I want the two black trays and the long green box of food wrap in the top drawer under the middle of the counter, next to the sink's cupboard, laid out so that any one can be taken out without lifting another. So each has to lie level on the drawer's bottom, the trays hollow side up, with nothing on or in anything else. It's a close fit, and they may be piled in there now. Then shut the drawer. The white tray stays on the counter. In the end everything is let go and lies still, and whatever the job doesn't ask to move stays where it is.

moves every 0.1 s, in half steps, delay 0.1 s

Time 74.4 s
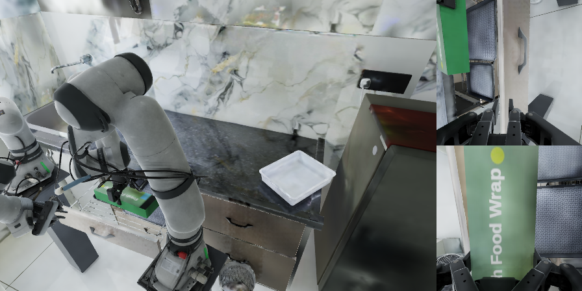C538 R397721433502600496541503591086e438564376 L337719412520582554471557424020e227607418

R420548516501486508490
R417536513501488513490
R416528509499488515490
R417520506501488515490
R419512506501488515490
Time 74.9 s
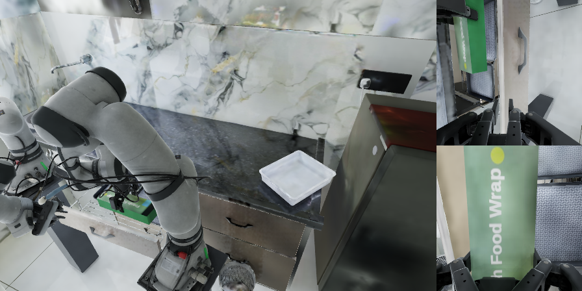C538 R396735434505600496540502592086e422574376 L337719412520582554471557424020e227607418

R418506504501488515490e488512520
R418502504502488516490e495508519
R418500504500488517490
R419498506500488517490
R419498506502490516490
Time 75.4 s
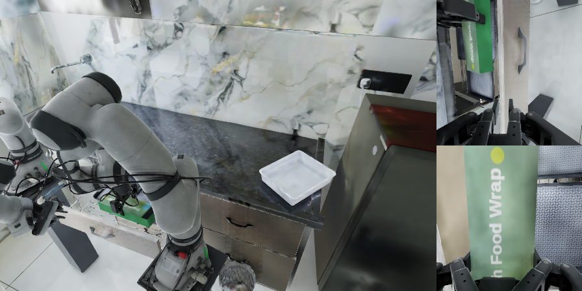C538 R395739434505600495540502592086e418578379 L337719412520582554471557424020e227607418

R420492505502490516490
R422488502501488515490
R422482502501488515490
R422478502502488516490
R422478502502488516490
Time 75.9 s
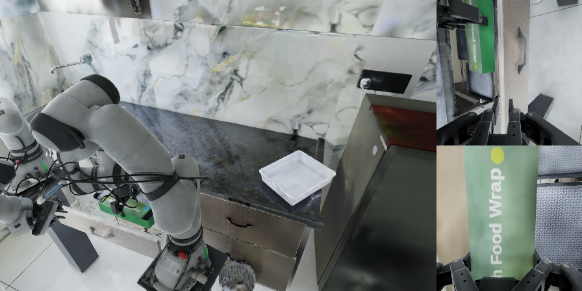C538 R395742434505600495540502592086e416579380 L337719412520582554471557424020e227607418

R423478500502490516490
R434478500501492515490
R454480498500494511490
R478484498500498506490
R495488498
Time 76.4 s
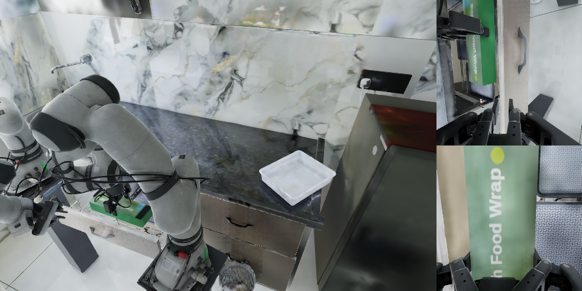C538 R386740434499600496535504594086e416579380 L337719412520582554471557423020e227607418

R503492497
R507498495
R510500492
R510502492
R507500495
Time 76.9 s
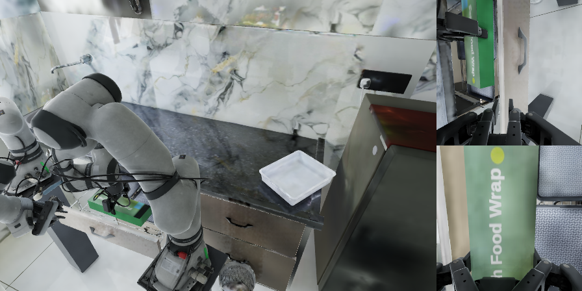C538 R385739434498600496535504593086e417578380 L337719412520582554471557423020e227607418

R503500497
hold
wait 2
R500530500
R499560498
R500580500
